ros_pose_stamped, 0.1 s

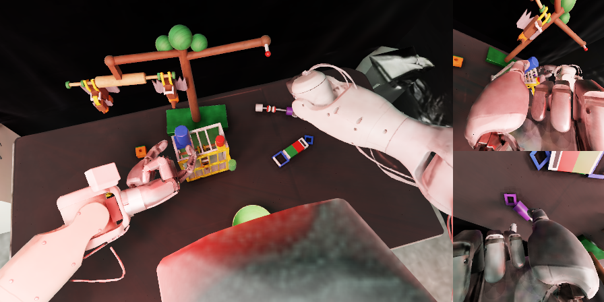R 562 -299 55, -9 -23 -97, -93 37 0, 44, tips -48 -70 200, -43 -121 199, -23 -78 100, -3 -80 92, 15 -86 82. L 444 81 240, 88 -47 -3, -47 -88 4, 43, tips -47 76 196, -45 127 198, -19 78 98, 0 79 93, 19 85 82. Camera 190 34 806, 35 -10 -93, -27 -96 0
right_pose: {position: {x: 0.5622, y: -0.2988, z: 0.0545}, orientation: {x: 0.557, y: -0.821, z: 0.072, w: 0.102}}
right_gripper: {position: 0.0436}
right_thumb: {thumb_x: -0.0477, thumb_y: -0.0705, thumb_z: 0.1999}
right_index: {index_x: -0.0431, index_y: -0.1209, index_z: 0.1993}
right_middle: {middle_x: -0.0228, middle_y: -0.0782, middle_z: 0.1002}
right_ring: {ring_x: -0.0028, ring_y: -0.0800, ring_z: 0.0922}
right_little: {little_x: 0.0151, little_y: -0.0861, little_z: 0.0816}
left_pose: {position: {x: 0.4444, y: 0.0806, z: 0.2401}, orientation: {x: 0.700, y: -0.159, z: 0.672, w: 0.183}}
left_gripper: {position: 0.0429}
left_thumb: {thumb_x: -0.0466, thumb_y: 0.0758, thumb_z: 0.1963}
left_index: {index_x: -0.0452, index_y: 0.1274, index_z: 0.1976}
left_middle: {middle_x: -0.0190, middle_y: 0.0783, middle_z: 0.0983}
left_ring: {ring_x: 0.0005, ring_y: 0.0793, ring_z: 0.0925}
left_little: {little_x: 0.0190, little_y: 0.0853, little_z: 0.0817}

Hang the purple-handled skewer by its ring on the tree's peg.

right_pose: {position: {x: 0.5613, y: -0.2980, z: 0.0375}, orientation: {x: 0.557, y: -0.821, z: 0.072, w: 0.102}}
right_gripper: {position: 0.0456}
right_thumb: {thumb_x: -0.0476, thumb_y: -0.0709, thumb_z: 0.1998}
right_index: {index_x: -0.0428, index_y: -0.1200, index_z: 0.1991}
left_pose: {position: {x: 0.4447, y: 0.0807, z: 0.2402}, orientation: {x: 0.700, y: -0.159, z: 0.672, w: 0.183}}
left_gripper: {position: 0.0464}
left_index: {index_x: -0.0448, index_y: 0.1266, index_z: 0.1974}
